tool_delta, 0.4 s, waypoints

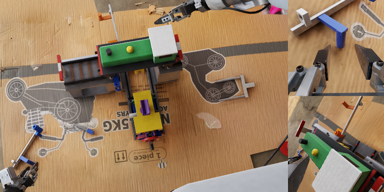R 56 892 490, -74 67 1, 51 57 64, 100. L -386 1180 78, 6 78 62, 86 -36 37, 37. Camera 1206, 0 96 27, 100 0 0

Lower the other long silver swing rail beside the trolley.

R500500500500500500501 L505500503500500500463
